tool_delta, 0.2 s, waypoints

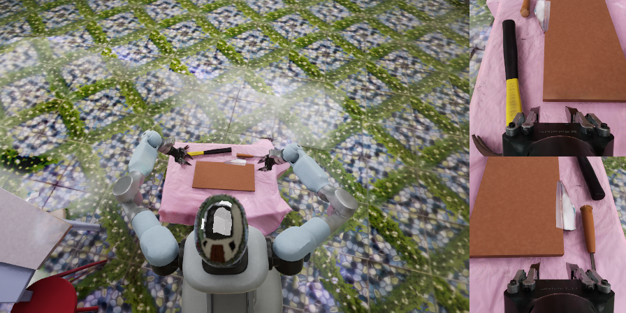R 127 1347 661, -52 84 15, 7 -14 99, 42. L -281 1343 694, 58 82 -3, -6 1 -100, 41. Camera 1377, -1 88 48, 100 1 0

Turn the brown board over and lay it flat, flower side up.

R500500499500500500501 L498501501499499500501
